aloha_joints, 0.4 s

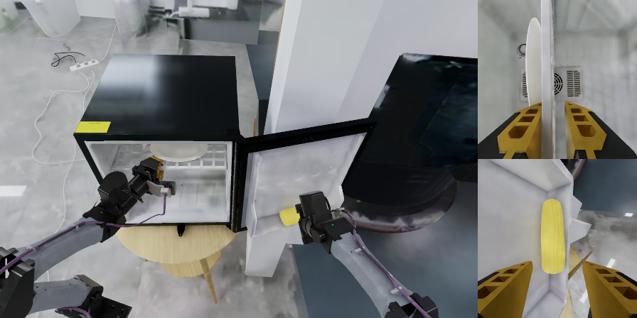R joints 36 106 89 -38 16 91, 413 -156 175, 60 10 -79, -68 -47 -57, 66. L joints -10 67 36 29 0 89, 390 332 291, 98 -18 -3, -3 -1 -100, 21. Camera -114 -39 991, 65 15 -75, 29 -96 6
[-0.175, 1.161, 0.631, 0.498, 0.005, 1.558, 0.22, 0.627, 1.856, 1.556, -0.671, 0.271, 1.589, 0.71]

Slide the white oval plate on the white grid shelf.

[-0.210, 1.211, 0.673, 0.530, -0.038, 1.555, 0.22, 0.627, 1.856, 1.556, -0.671, 0.271, 1.589, 0.71]
